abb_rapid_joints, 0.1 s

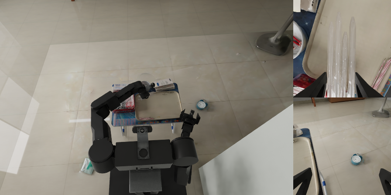R joints 10 4 -16 -110 -5 -11 28, 388 -371 86, 88 -38 -30, -40 -92 0, 99. L joints 69 -12 -77 68 67 -15 -72, 531 -24 138, 13 -27 -95, -93 -38 -2, 40. Camera -197 -27 1294, 52 0 -85, -4 -100 -2
T_ROB_R: MoveAbsJ [10.1,4.4,-15.6,-109.6,-5.3,-10.6,28.5], vmax, fine, tool0;
T_ROB_R: g_MoveTo 99.1;
T_ROB_L: MoveAbsJ [68.9,-12.5,-77.2,67.6,66.8,-15.3,-71.5], vmax, fine, tool0;
T_ROB_L: g_MoveTo 40.2;

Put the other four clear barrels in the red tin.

T_ROB_L: MoveAbsJ [68.0,-16.7,-78.3,69.7,67.8,-14.7,-70.0], vmax, fine, tool0;
T_ROB_L: g_MoveTo 34.9;
